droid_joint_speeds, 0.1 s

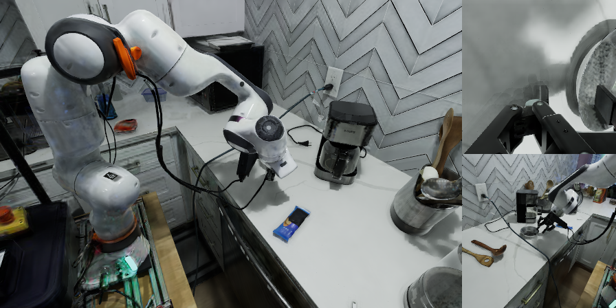R joints 35 1 -45 -137 60 147 -16, 558 -30 29, 40 40 -83, 56 61 56, 52. Camera 121 -558 579, 36 73 -58, 89 -45 -2

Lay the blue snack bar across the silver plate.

[-0.25, -0.12, -0.02, 0.16, -0.80, -0.40, 0.00, 0.18]
